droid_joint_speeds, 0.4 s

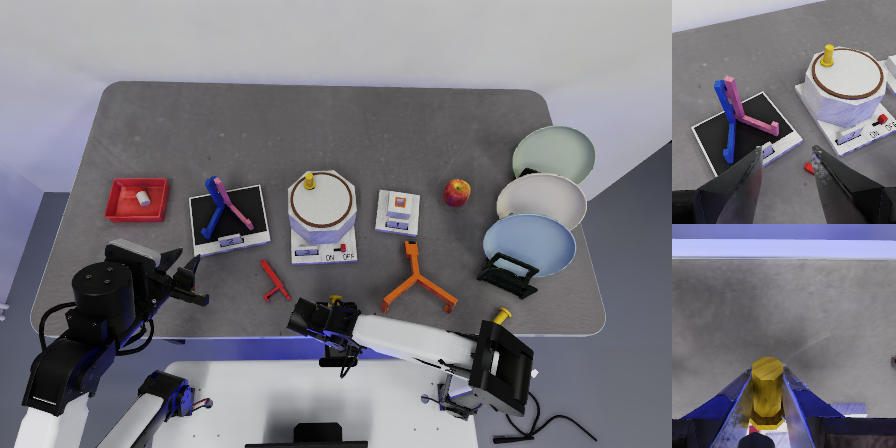R joints 69 95 60 -47 24 -113, 184 -37 53, 40 -3 -92, 2 100 -2, 17. L joints -17 43 66 -56 3 2, 222 221 308, 77 -28 -57, -35 -94 0, 31. Camera -1 -6 942, 41 -4 -91, -2 -100 3

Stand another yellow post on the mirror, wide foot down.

[0.00, 0.00, 0.00, 0.00, 0.00, 0.01, 1.00, 0.00, 0.00, 0.00, 0.00, 0.00, 0.00, 0.64]
